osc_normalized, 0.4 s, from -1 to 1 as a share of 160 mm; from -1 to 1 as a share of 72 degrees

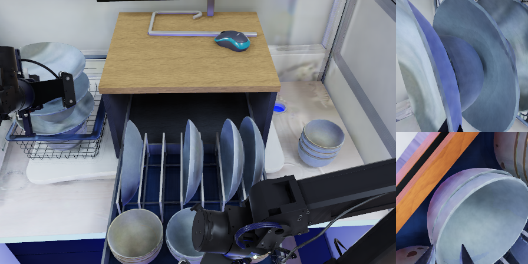R 73 -44 107, 37 30 -88, 62 62 48, 22. L 377 326 264, 84 6 -53, -53 -3 -85, 3. Camera -255 10 741, 71 -5 -70, -6 -100 1

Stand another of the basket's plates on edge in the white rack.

[-0.031, -0.036, 0.089, -0.003, 0.003, -0.001, 0.49, 0.000, 0.000, 0.000, 0.000, 0.000, 0.000, 1.00]
